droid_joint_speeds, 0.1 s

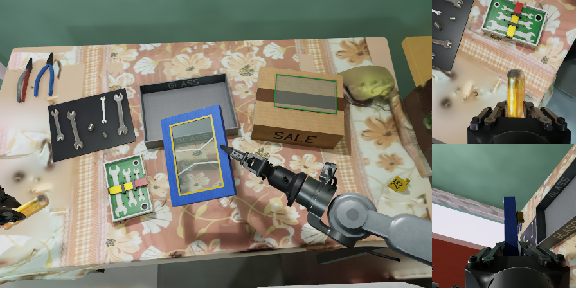R joints 12 11 -74 134 140 10 -8, 415 -8 212, 57 81 -13, 19 -29 -94, 24. L joints 33 22 -4 -111 -28 41 82, 288 447 198, 2 -12 -99, -84 -54 5, 29. Camera 117 26 916, 41 -1 -91, -4 -100 0

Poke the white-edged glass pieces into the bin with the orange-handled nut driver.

[0.00, 0.00, 0.00, 0.00, 0.00, 0.00, 0.00, 1.00, 0.00, 0.00, 0.00, 0.00, 0.00, 0.00, 0.00, 1.00]
